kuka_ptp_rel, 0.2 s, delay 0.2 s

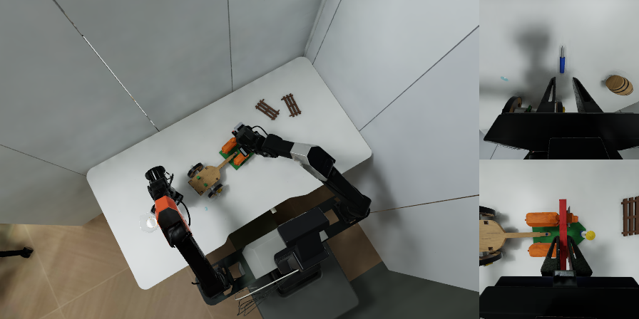R joints 35 134 -104 27 -12 14, 453 -46 110, 49 15 -86, 29 -96 0, 11. L joints 1 131 -93 47 -1 -118, 397 325 49, 0 0 -100, 87 49 0, 29. Camera 119 148 1462, 20 -10 -98, -46 -89 0

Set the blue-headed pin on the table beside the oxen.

R: PTP_REL {A1 -0.04, A2 0.31, A3 0.79, A4 -1.03, A5 0.03, A6 -0.03}
R: GRIP(0.0)
L: GRIP(28.3)
